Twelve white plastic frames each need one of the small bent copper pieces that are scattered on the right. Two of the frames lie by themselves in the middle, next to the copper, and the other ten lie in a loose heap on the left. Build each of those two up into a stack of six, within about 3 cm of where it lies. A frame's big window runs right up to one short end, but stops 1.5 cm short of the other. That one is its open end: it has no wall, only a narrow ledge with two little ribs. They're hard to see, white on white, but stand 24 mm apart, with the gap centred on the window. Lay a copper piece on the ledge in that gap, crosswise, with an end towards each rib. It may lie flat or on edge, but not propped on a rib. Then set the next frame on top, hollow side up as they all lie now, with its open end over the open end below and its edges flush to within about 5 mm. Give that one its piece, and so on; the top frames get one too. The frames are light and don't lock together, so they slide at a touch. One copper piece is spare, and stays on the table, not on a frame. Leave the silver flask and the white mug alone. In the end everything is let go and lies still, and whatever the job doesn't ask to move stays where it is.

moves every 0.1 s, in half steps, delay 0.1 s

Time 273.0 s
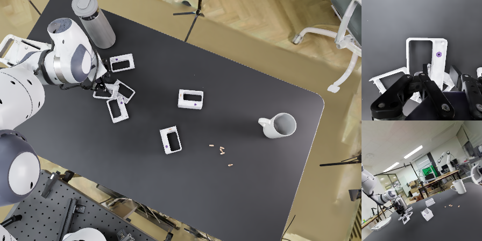C579 R427738333511598484515515598043e414603248

hold
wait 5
R500500498498500500460
R500498498498500500460
R500498500498500500460
R500500502500500500469
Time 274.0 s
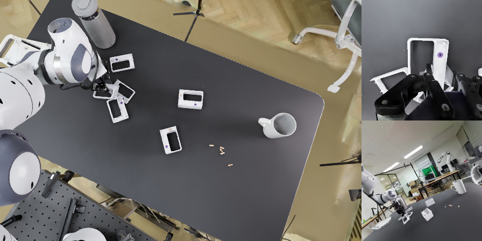C579 R427738333511598482515516598022e414603248

R500500502500500500478
R500502500500500500479
R500502500500500500479
R498502500500500500479
R498500500
R500500500
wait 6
R500492502
R498486502
R498466502500494500490
R497448505500488502490
R500428498499474506490
R503410494499464508490
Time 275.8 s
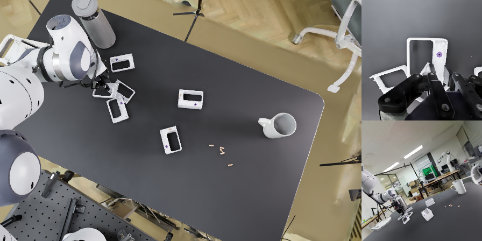C579 R427735335510598483510516598021e415601247

R521414475499456510490
R538424456501450508490
R554448434501448508490
R560468421501446506490
R562480419503446506490
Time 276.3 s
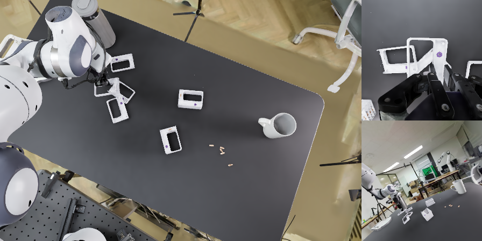C579 R433724331507599484481517597021e419594242

R560486419503446506490
R558488419505444505490
R556486422505444505490
R556486422505444505490
R556484422507444505490
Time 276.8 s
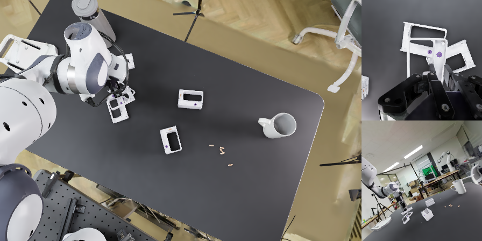C579 R445725320505599486450514585021e425588235

R556484422507444505490
R556484422507444505490
R556484422506444503490
R554484424506444503490
R554484424506444503490
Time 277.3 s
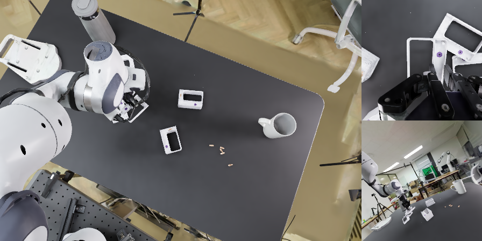C579 R456724308503599489424509564021e430583228

R554486426508444503490
R554486426508444501490
R552486426508444501490
R550486426508444501490
R550484426508444501490
